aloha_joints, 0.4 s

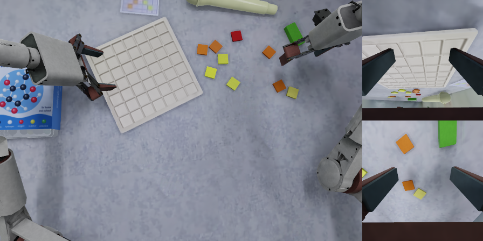R joints 133 -90 -82 -89 -6 132 -23, 481 -331 54, 1 1 -100, 23 -97 -1, 78. L joints -98 -114 106 -112 -2 109 -127, 475 121 7, 15 -45 -88, 95 32 0, 78. Camera 286 -12 587, 11 -7 -99, -5 -100 6
[-1.705, -1.986, 1.846, -1.957, -0.040, 1.911, -2.217, 1.00, 2.321, -1.574, -1.432, -1.561, -0.111, 2.298, -0.406, 1.00]

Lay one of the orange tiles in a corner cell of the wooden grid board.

[-1.702, -1.985, 1.849, -1.955, -0.033, 1.911, -2.220, 1.00, 2.380, -1.592, -1.516, -1.436, -0.066, 2.242, -0.722, 1.00]
